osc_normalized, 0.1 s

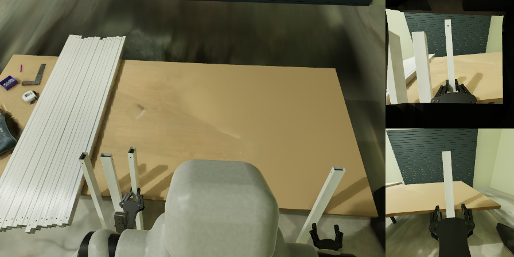R 208 -420 57, 99 2 12, 2 -100 0, 71. L 273 284 84, 100 -2 5, -2 -100 0, 18. Camera -69 36 1072, 54 5 -84, 9 -100 0

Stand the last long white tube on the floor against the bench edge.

[0.000, 0.000, 0.000, 0.000, 0.000, 0.000, -1.00, -0.019, 0.015, -0.029, -0.005, -0.029, 0.014, 0.86]
